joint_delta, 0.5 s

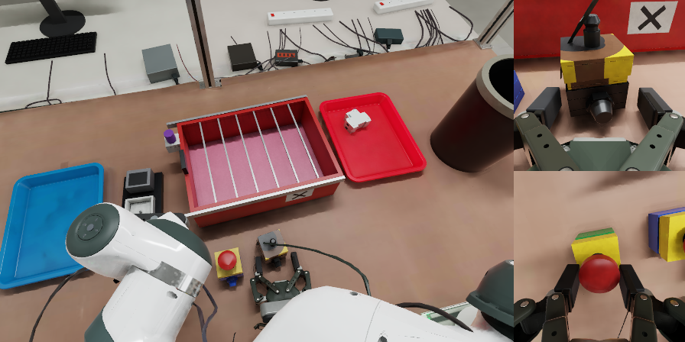R joints -88 -53 142 -73 32 115 64, 281 164 102, 0 -1 -100, -20 -98 1, 46. L joints -90 54 5 -99 88 112 -153, 291 -88 17, 96 -9 -26, -9 -100 0, 83. Camera 143 -7 790, 47 -10 -88, -22 -98 -1

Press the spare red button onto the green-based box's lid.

R499501502498501506499460
